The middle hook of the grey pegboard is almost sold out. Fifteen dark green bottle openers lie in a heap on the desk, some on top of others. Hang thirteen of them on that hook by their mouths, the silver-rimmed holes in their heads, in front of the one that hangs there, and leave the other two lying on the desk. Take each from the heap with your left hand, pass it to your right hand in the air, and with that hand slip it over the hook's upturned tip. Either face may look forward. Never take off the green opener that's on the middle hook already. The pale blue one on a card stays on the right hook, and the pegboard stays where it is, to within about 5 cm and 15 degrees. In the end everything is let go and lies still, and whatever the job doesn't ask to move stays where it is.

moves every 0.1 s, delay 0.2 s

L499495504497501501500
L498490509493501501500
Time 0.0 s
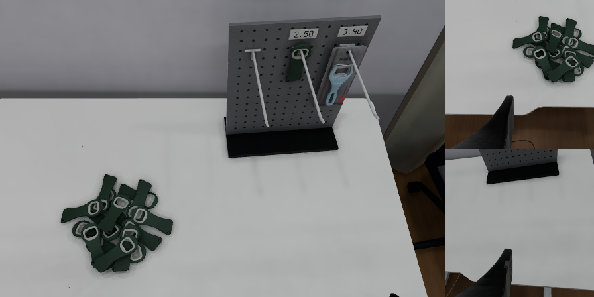C558 R578638275485562577599515508100 L426640272493568573600504506100

L498483519487502502500
L498479528484503502500
L500480537483504503500
L502482544483504504500
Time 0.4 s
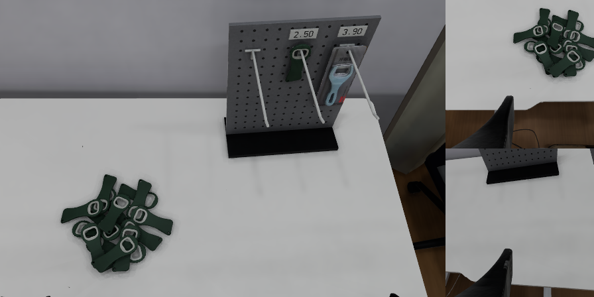C558 R578638275485562577599515508100 L426637275493576565600506504100

L504489550483504504500
L507495554483504504500
L510504557483505505500
L512510559483506506500
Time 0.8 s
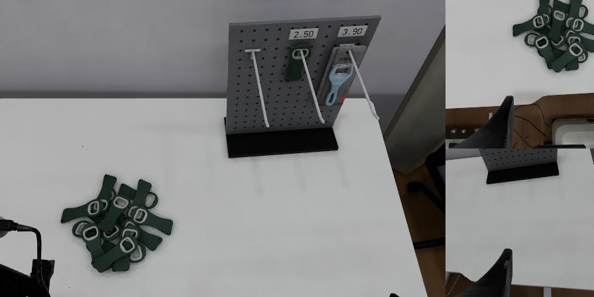C558 R578638275485562577599515508100 L426633287492587549599510498100

L515519560483506506500
L517526560483506506500
L520537558483506507500
L521545556483506507500
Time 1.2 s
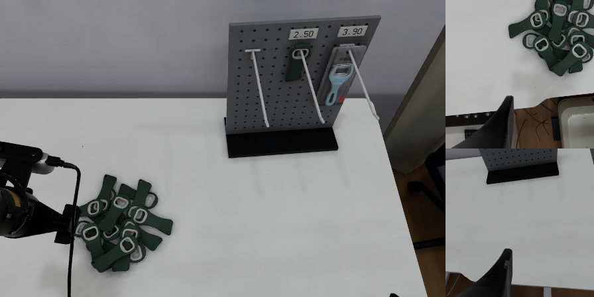C558 R578638275485562577599515508100 L430637308488596526598515487100

L522552551484506508500
L523557547485506508500
L522562538486506507500
L520565532488506506500
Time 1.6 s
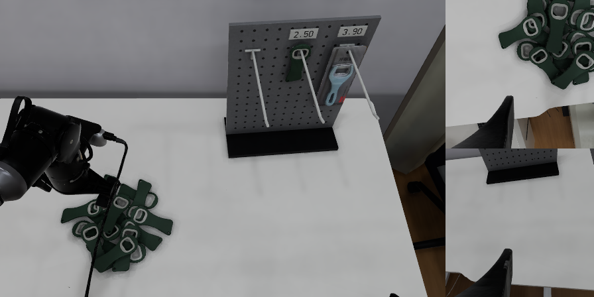C558 R578638275485562577599515508100 L437654326481598505595520476100

L513559522491505505500
L507552514494503503500
L501534507497501502500
L498519503
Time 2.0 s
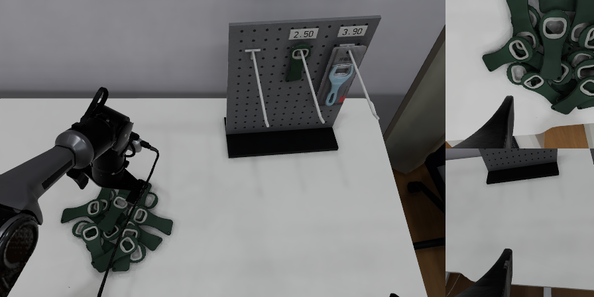C558 R578638275485562577599515508100 L442673334475596492592522467100

L498508501
L498504500
L498503499
L498503499
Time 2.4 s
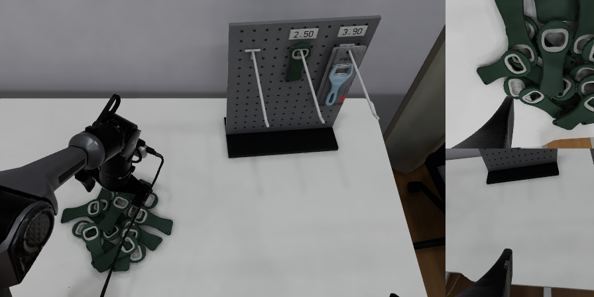C558 R578638275485562577599515508100 L443681336473596491591522465100

L498503499
L498503499
L499502499
hold
hold
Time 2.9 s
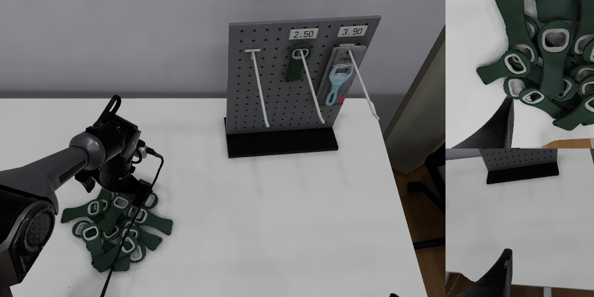C558 R578638275485562577599515508100 L443682336473596491591522465100

hold
L495508496501500500460
L490516492502500499460
L485527486503501499463
L482532484504501499483
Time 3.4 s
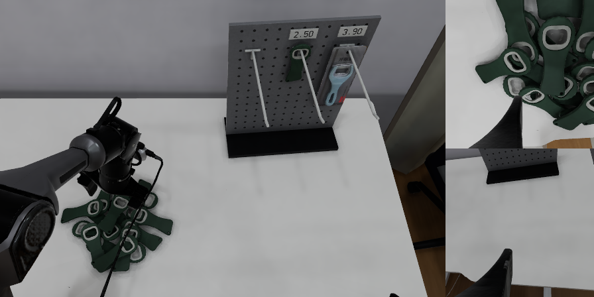C558 R578638275485562577599515508100 L442684335473596490591522465076

L485531488503500499494
L488528493
L492523497
L494520497500500500500
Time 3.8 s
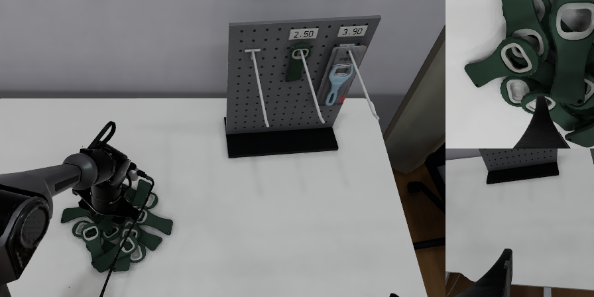C558 R578638275485562577599515508100 L437694329473596492591522465050

L497512498
L498506499
L499503499
L500502499
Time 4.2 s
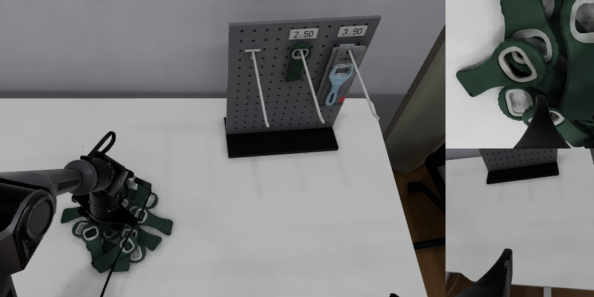C558 R578638275485562577599515508100 L434700328474596492591522465050

L499502498
L499502498
L499502498
L500502498
L500501498
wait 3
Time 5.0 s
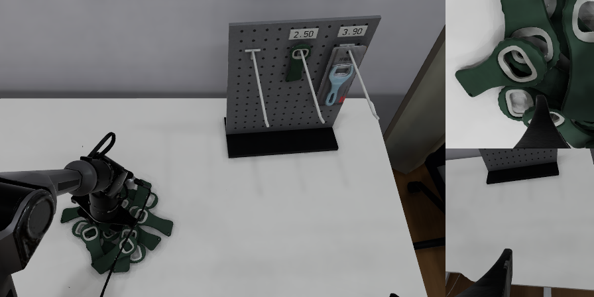C558 R578638275485562577599515508100 L434701328473596492591522465050

hold
R493493502494502508468 L500500500499500500474
R486485505489504515468 L500500500499500500474
R475474513480508524482 L501493500499500500487
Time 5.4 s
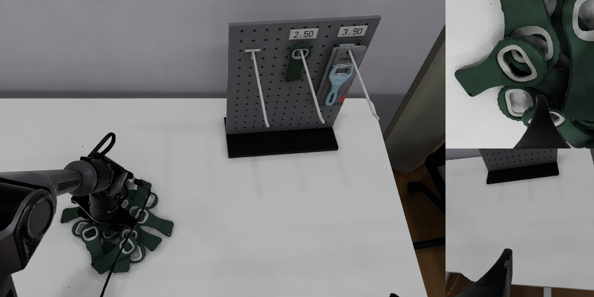C558 R578638275485562577599515507093 L434701328473596492591522465044

R467467519474511529500 L502487499499501500489
R460468528469514530500 L507473500500503500489
R457471533467515528500 L512460502502505499489
R452479538466516525500 L530454505508513496490
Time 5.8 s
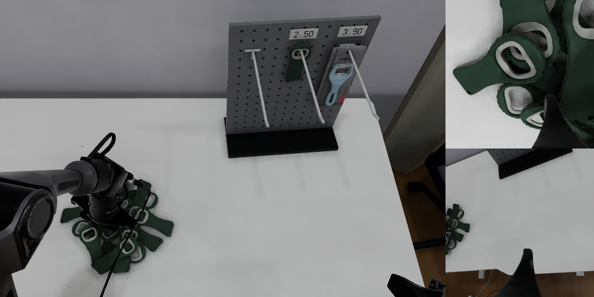C558 R570630279474573563592539492069 L434700327473596491591522465035

R449485541465518523500 L545454507513520493490
R446494544464521519500 L557460502516526491490
R442500546464521517500 L561466497517529490490
R438511544463522514500 L562469491517529489490
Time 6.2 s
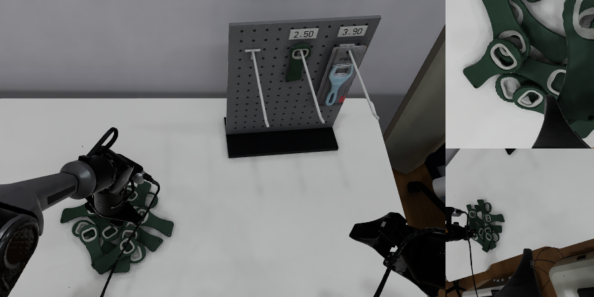C558 R554623291461584537574553458069 L443687328476597502586522454035

R436520543462522512500 L561469487516529489490
R440528536468519508500 L558468482516529489490
R444531531474515505500 L556468479516529488490
R455529521485508503500 L553468475515528488490
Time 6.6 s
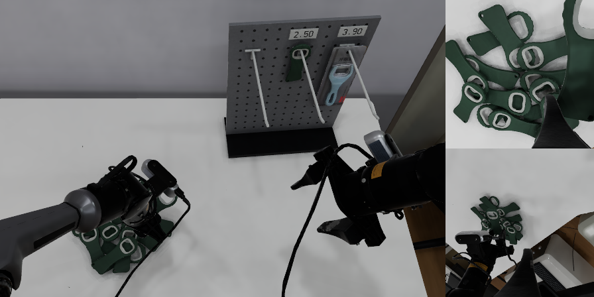C558 R534627307455589511552536422069 L462679323491597523570522433035

R463526517494503502500 L551469472514527487490
R471522510 L540473475512522489490
R475520508500499501500 L530478480509518491490
R482514504 L517485489506510495490
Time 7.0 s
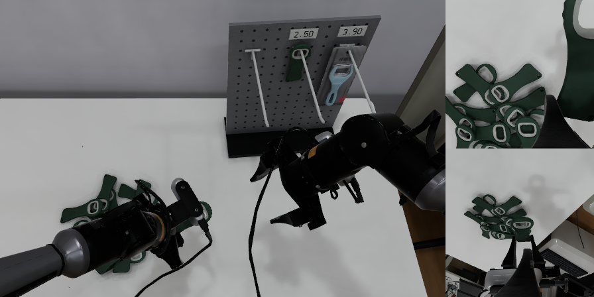C558 R520637314453588499544522413069 L479671314512593536551525418035

R489510502 L509489496504506497490
R494505501 L506492500503502498490
R496503500 L505492501503502498490
R497504499 L505492501502501498490
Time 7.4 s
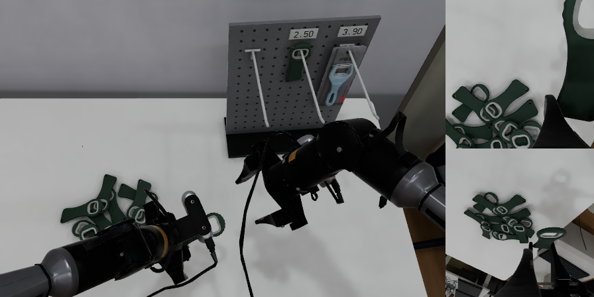C558 R515641315453588499545523414069 L483668310519591538543527414035

R498504500 L505492501502501497490
R498503500 L504493501502501498490
R499502500 L503495501
L502497501
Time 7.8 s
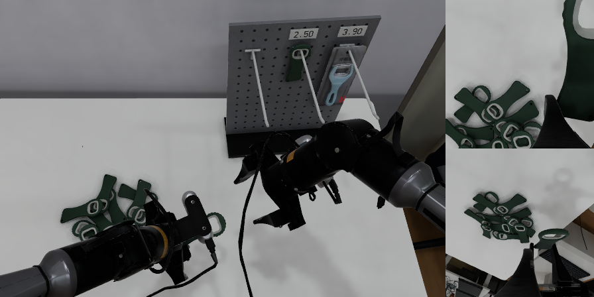C558 R515642315453588499545523414069 L484667310520590539542528414035

L501498501
L501499501
L501499501
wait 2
R493508500501501500490
R485516500502503501490
R475529498503505501495
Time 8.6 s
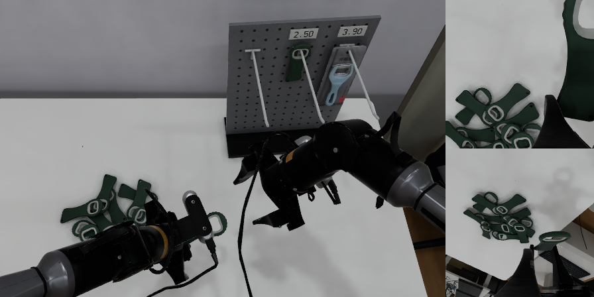C558 R514642315453588499545523413066 L484666310521589539542528414035

R468538496504506501500
R469539494503505500500
R473536494503503500500
R482526496
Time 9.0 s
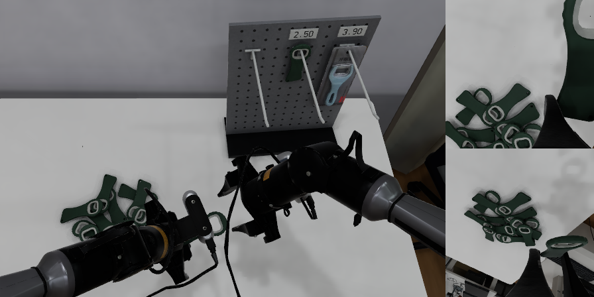C558 R505652313451587503540525412059 L484666310521589540542528414035

R489518498501499499500
R495509500
R499503500
hold
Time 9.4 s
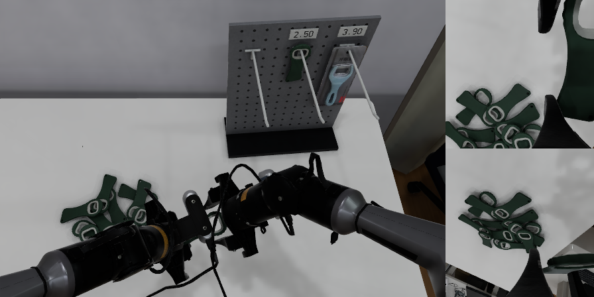C558 R499661311452588504538525411059 L484666311521589540542528414035

R500498501
R500498502501499500474
R500498502501499500474
R500498501501499500487
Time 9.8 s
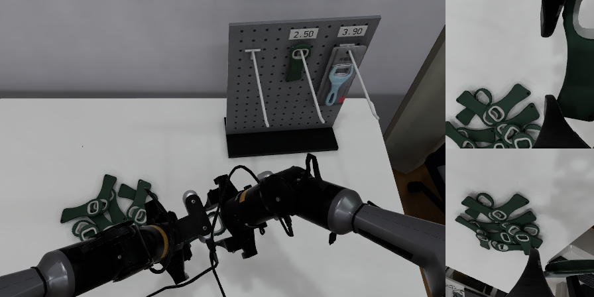C558 R499662311452588504538525411052 L484666311521589540542528414035

R500499500501499500488
R500499500501499500488
R500499500501499500488
R502498500 L497499499499499500540
R504497501 L494497497499499500540
R516490503501498499490 L480496495498498502540
